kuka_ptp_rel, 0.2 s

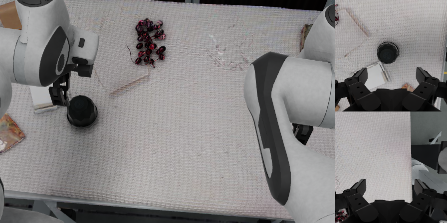R joints 0 -41 -1 -154 0 112 45, 324 -253 305, -2 1 -100, -100 2 2, 85. L joints 0 -19 -1 -155 -1 136 43, 389 243 193, 0 0 -100, -100 -3 0, 85. Camera -145 -70 1222, 44 7 -90, 16 -99 0

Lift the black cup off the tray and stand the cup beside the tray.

L: PTP_REL {A1 -0.02, A2 4.58, A3 -0.14, A4 -0.09, A5 0.05, A6 4.33, A7 -0.57}
